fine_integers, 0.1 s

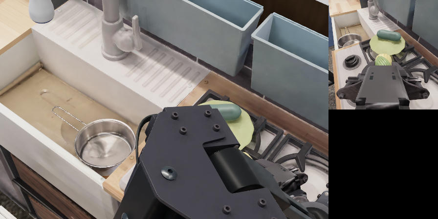R 304 -11 48, 37 78 -50, 89 -45 -4, 32. Camera -18 -122 594, 49 38 -79, 61 -79 0
30366,-1093,4805,-19973,-11998,-11195,3223

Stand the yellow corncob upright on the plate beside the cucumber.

31000,-151,6609,-22180,-13233,-8831,2032
